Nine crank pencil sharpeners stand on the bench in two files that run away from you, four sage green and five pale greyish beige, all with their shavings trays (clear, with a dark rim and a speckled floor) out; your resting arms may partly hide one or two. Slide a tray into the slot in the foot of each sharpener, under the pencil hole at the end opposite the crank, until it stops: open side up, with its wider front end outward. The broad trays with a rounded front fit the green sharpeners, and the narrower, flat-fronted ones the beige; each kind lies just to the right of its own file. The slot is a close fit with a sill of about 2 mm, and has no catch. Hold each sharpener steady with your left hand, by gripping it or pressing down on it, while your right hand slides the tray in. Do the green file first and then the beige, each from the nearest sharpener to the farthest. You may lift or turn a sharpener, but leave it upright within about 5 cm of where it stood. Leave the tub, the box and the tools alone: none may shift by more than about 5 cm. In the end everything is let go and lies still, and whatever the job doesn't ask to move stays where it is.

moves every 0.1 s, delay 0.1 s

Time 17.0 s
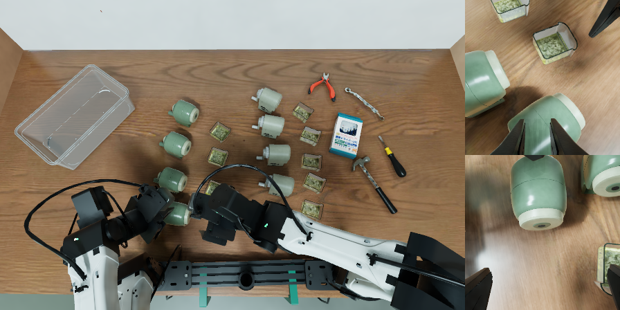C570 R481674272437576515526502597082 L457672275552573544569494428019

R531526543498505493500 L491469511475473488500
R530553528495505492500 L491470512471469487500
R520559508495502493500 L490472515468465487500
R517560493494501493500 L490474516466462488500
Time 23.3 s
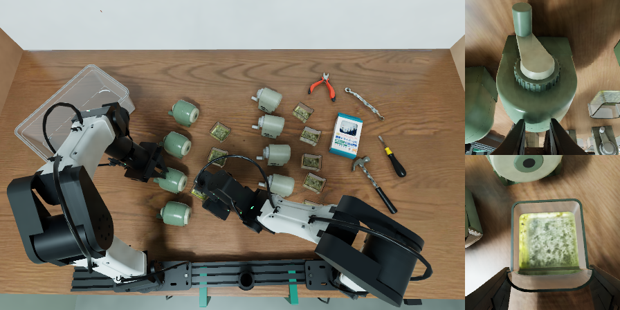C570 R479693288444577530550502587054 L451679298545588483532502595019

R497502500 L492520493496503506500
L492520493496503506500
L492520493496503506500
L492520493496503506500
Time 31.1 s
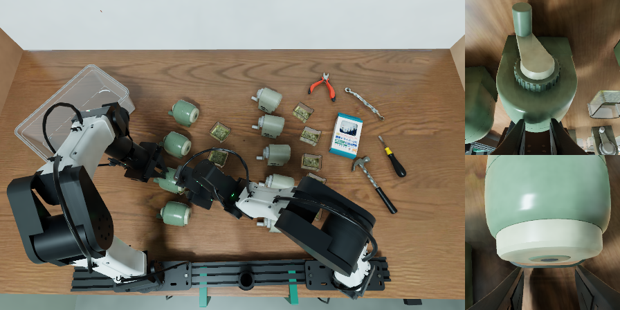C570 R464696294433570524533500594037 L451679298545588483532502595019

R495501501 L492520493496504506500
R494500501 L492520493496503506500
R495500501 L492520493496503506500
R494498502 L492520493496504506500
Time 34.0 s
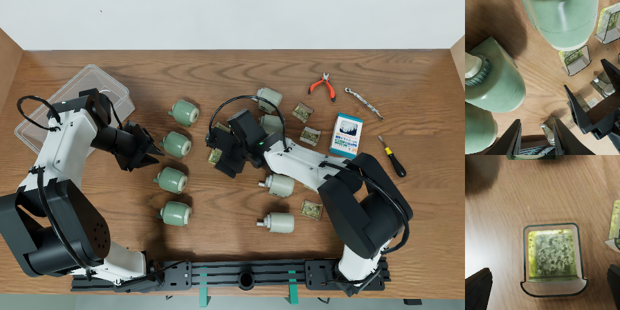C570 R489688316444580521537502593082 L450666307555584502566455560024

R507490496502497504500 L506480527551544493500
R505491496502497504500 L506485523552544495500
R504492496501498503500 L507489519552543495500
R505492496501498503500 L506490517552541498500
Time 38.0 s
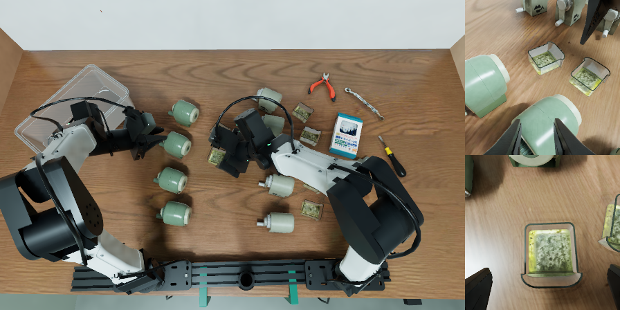C570 R490687316440577522535501594082 L452670328578550537543501410024

R508540497496501495500 L512523497496499500500
R507538497496500495500 L507527492495499500500
R505533495496500496500 L501522491495499500500
R504529495496499497500 L501516492496499500500
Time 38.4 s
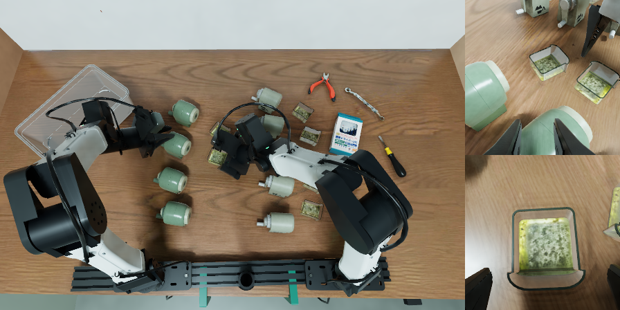C570 R491693316442578522536501593082 L455674329578550537543501409024

R503522495497499498482 L501510493497499500500
R502517495497499498482 L501509493497499500500
R500510496498499499472 L501509493497499500500
R499506497499499499481 L501509493497499500500
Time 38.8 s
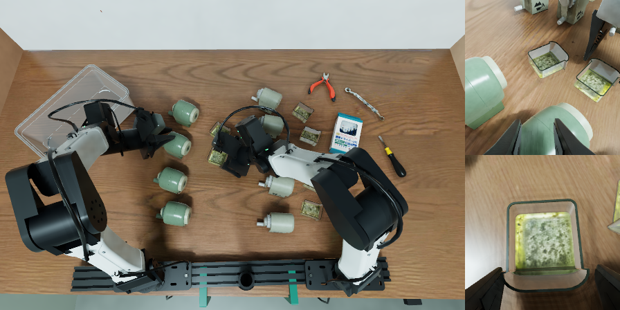C570 R492696316442578522536501593054 L455675328578550537543500410024

R499502498499499500491 L500507495497499500500
R499499499500499500492 L499504497
R497497496498503500492 L499504499
R495494494496507499490 L499505499
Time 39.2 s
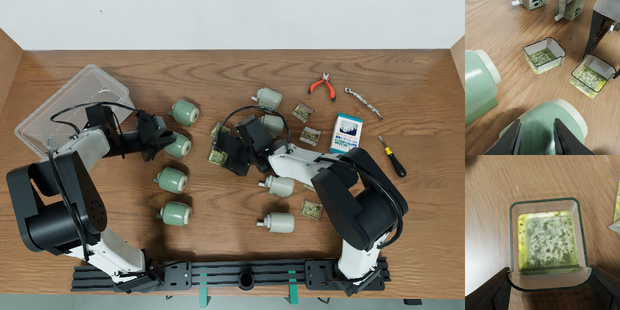C570 R492696316442578522537501593054 L455677327578551536543498410024

R489488494497515501490 L497512497497499503500
R483483495499522504490 L495519495495498505500
R476486491501522505490 L493523494493498507500
R475492489500521504490 L491529491490497509500
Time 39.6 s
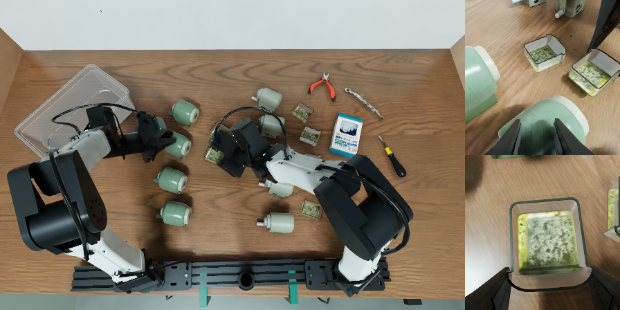C570 R488691316443576530548502588054 L455678327578551537543499410024

R476503494500513501490 L490533490489497510500
R477509500500506499490 L489537488488497512500
R486513503499503497490 L489536488488497512500
R490516502498502495490 L489536488488497511500
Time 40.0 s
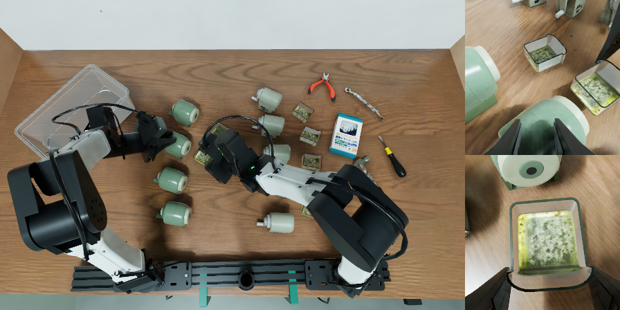C570 R481690314445574537557502582054 L455678327578551537543499410024

R493513499498502496490 L489536488488497511500
R493510499498501497490 L489536488488497511500
R493508500 L489536488488497511500
R493507500 L489536488488497511500
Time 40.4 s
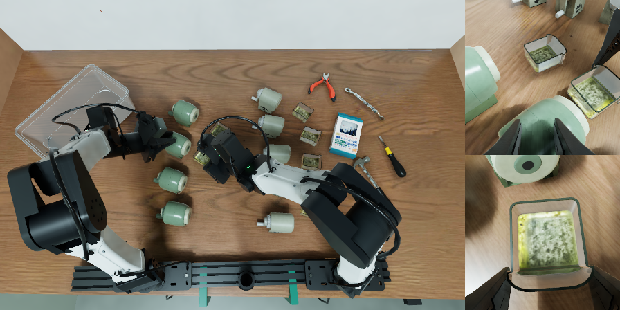C570 R481691313447576537559502581054 L455678327578551537543499410024

R492507500 L489536488488497511500
R493508500 L489536488488497511500
R494506500 L489536488488497511500
R497504499 L489536488488497511500
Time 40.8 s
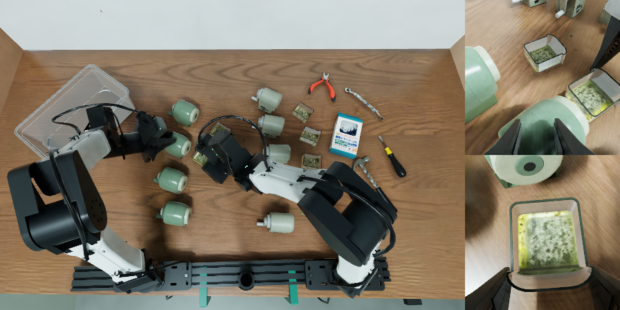C570 R479693313448577536559502581054 L455678327578551537543499410024

R498501500 L489536488488497511500
L489536488488497511500
L489536488488497511500
L489536488488497511500
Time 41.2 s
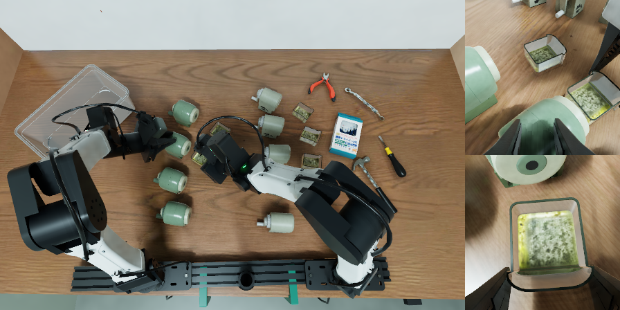C570 R479693313448577536559502581054 L455678327578551537543499410024

L489536488488497511500
R498502501 L489536488488497511500
R495504502500502500490 L489536488488497511500
R494505502 L489536488488497511500
R493505502499503500490 L489536488488497511500
R493503504499503501490 L489536488488497511500
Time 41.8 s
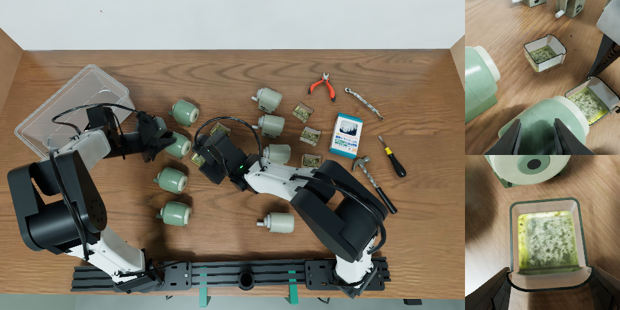C570 R477695314449578536560502580054 L455678327578551537543499410024

R493501505 L489536488488497511500
R493501504 L489536488488497511500
R493500504 L489536488488497511500
R493500503 L489536488488497511500
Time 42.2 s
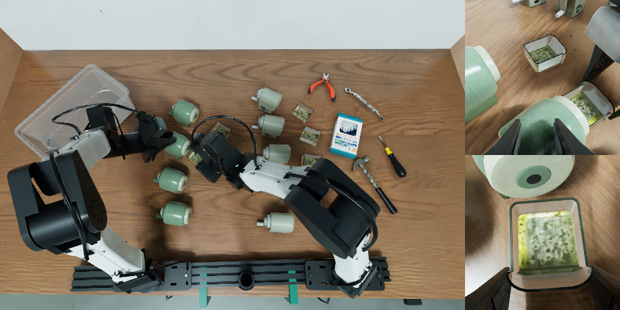C570 R475695315449578537561503579054 L455678327578551537543499410024

R494498503501500500490 L489536488488497511500
R495495503 L489536488488497511500
R495493504502500501490 L489536488488497511500
R494491505502500502490 L489536488488497511500
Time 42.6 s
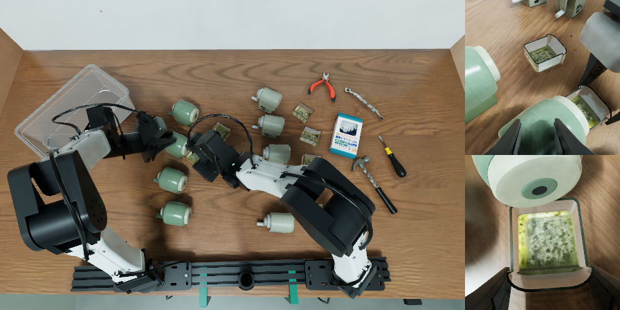C570 R473695315450578537561502579054 L455678327578551537543499410024

R493489506503500503490 L489536488488497511500
R492488506503500503490 L489536488488497511500
R490488507503500503490 L489536488488497511500
R488487509503500504490 L489536488488497511500
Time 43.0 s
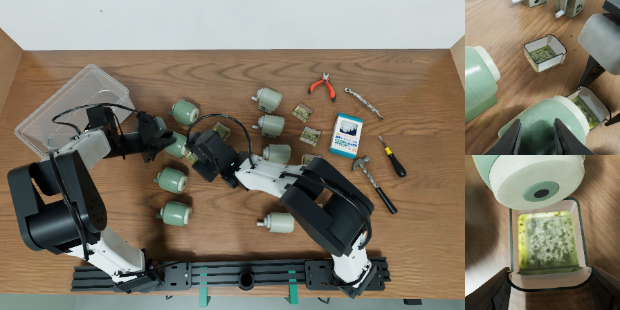C570 R472695316450578537561502579054 L455678327578551537543499410024

R490487509503500504490 L489536488488497511500
R490488508503500503490 L489536488488497511500
R489489508502500503490 L489536488488497511500
R489490504502498503490 L489536488488497511500
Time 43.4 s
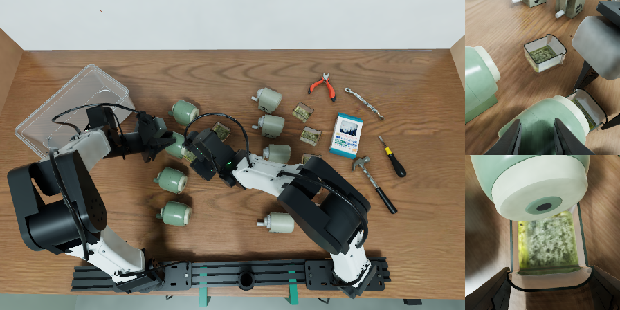C570 R471695317450578537561502579054 L455678327578551537543499410024

R490492500501497503490 L489536488488497511500
R491493497501495503490 L489536488488497511500
R491495495500494502490 L489536488488497511500
R491495496500495502490 L489536488488497511500
R491496494500493502490 L489536488488497511500
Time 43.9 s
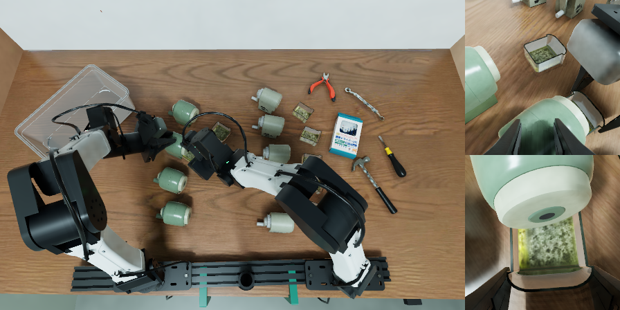C570 R470695317449578537561502579054 L455678327578551537543499410024

R491498491500492502490 L489536488488497511500
R491499491499492502490 L489536488488497511500
R492499493499491502490 L489536488488497511500
R494499496499490502490 L489536488488497511500
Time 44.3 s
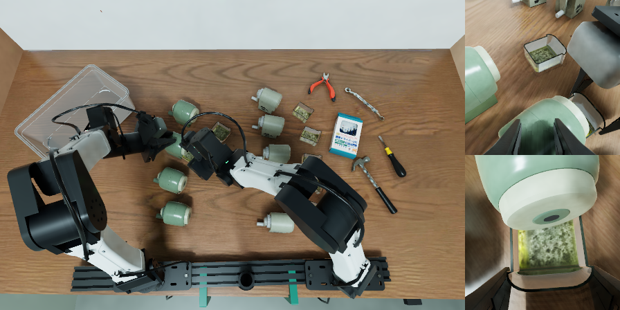C570 R469695317449578537560501580054 L455678327578551537543499410024

R495500497499489502490 L489536488488497511500
R496500499500487502490 L489536488488497511500
R496500501500486501490 L489536488488497511500
R497501501500486501490 L489536488488497511500
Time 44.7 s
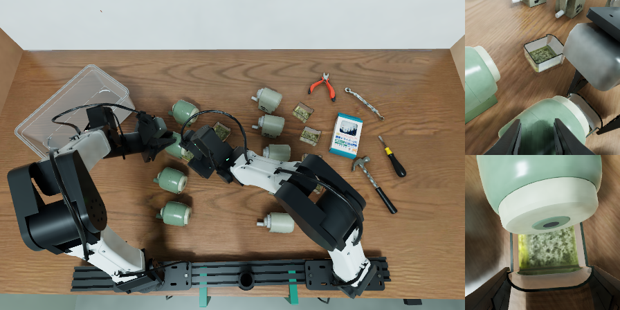C570 R469695318447578534554501584054 L455678327578551537543499410024

R497500502500488501490 L489536488488497511500
R498500502500490501490 L489536488488497511500
R499500504500492501490 L489536488488497511500
R500500503500493501490 L489536488488497511500
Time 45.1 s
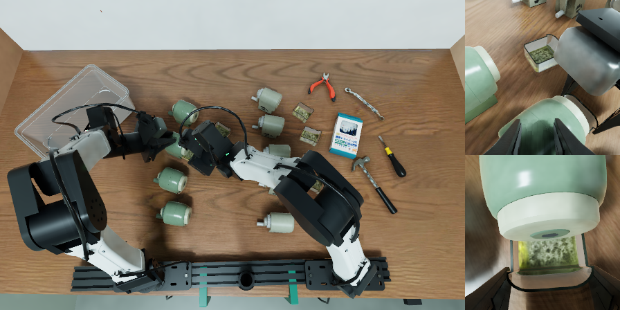C570 R468695319445578531549500587054 L455678327578551537543499410024

R497500502499495501490 L489536488488497511500
R495500501499496501490 L489536488488497511500
R494500500500497501490 L489536488488497511500
R494500500500497501514 L489536488488497511500
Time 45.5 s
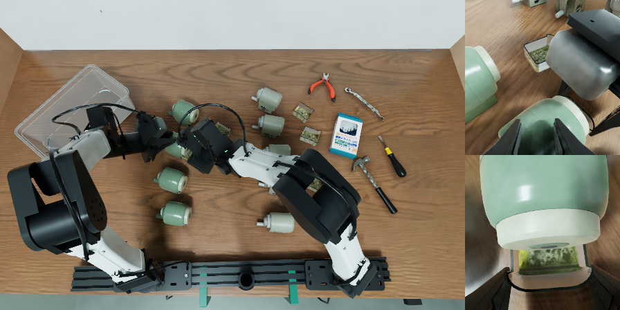C570 R467695320444578529546500589054 L455678327578551537543499410024

R495500501500497501511 L489536488488497511500
R498498500500497502507 L489536488488497511500
R502498498501496502500 L489536488488497511500
R506497497501496503500 L489536488488497511500
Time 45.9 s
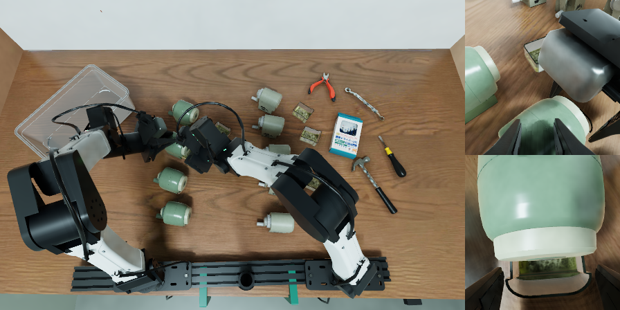C570 R466695321444577529546500589065 L455678327578551537543499410024

R509496496502497504500 L489536488488497511500
R512497493501497503500 L489536488488497511500
R513492495502497504500 L489536488488497511500
R512484499503497505500 L489536488488497511500
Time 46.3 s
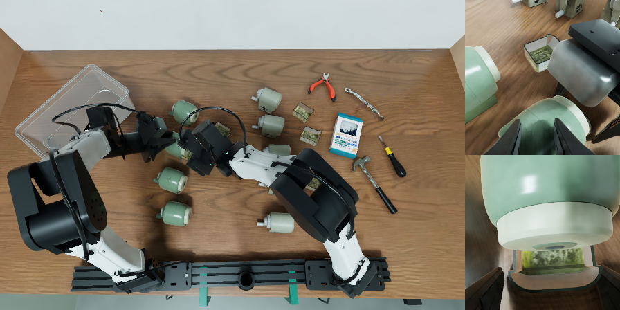C570 R467697319442576529545500589065 L455678327578551537543499410024

R512480500504497506500 L489536488488497511500
R511482499504497506500 L489536488488497511500
R512486496504497505500 L489536488488497511500
R513490494503496505500 L489536488488497511500
